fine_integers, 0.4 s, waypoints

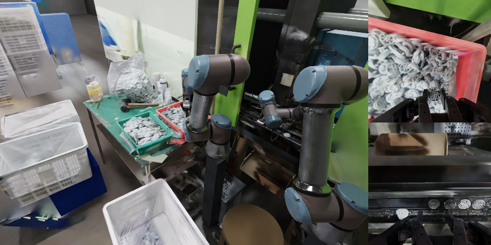R 376 198 88, 54 0 -84, 1 100 1, 50. L 25 600 102, 2 -3 -100, 19 -98 4, 28. Camera -730 -274 823, 52 65 -56, 78 -63 0
37647,19822,8794,104,25681,62,5027,2516,59959,10248,30906,2978,334,2835

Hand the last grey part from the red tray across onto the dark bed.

36035,19816,13065,93,25623,24,5043,4201,56985,13692,30245,2602,1227,1805
